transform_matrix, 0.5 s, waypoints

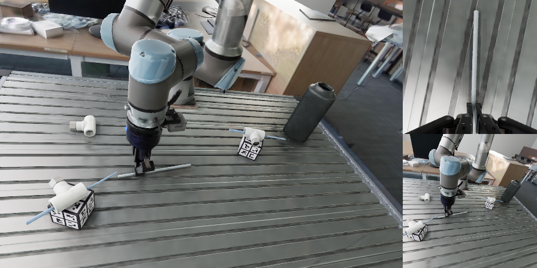R 373 -141 22, 0 0 -100, 98 17 0, 5. Camera 774 -192 519, -70 32 -64, 22 95 23
matrix: -0.173 0.985 0.001 0.373 0.985 0.173 -0.002 -0.141 -0.002 0.001 -1.000 0.022; gripper: 0.005

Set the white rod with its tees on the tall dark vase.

matrix: 0.442 0.897 0.000 0.230 0.897 -0.442 -0.002 -0.199 -0.002 0.001 -1.000 0.070; gripper: 0.000
